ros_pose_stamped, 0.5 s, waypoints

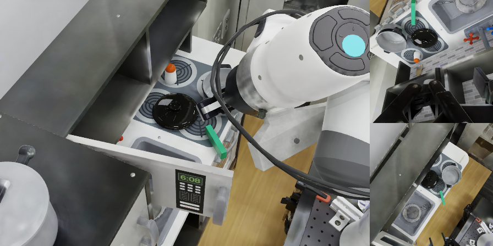R 373 81 443, 44 -29 -85, 56 83 1, 47. Camera 225 531 1034, 25 -53 -81, -90 -43 0
pose: {position: {x: 0.3732, y: 0.0809, z: 0.4430}, orientation: {x: 0.283, y: 0.919, z: -0.077, w: 0.262}}
gripper: {position: 0.0465}

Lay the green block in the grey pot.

pose: {position: {x: 0.4010, y: 0.0074, z: 0.3483}, orientation: {x: 0.234, y: 0.948, z: -0.048, w: 0.210}}
gripper: {position: 0.0462}
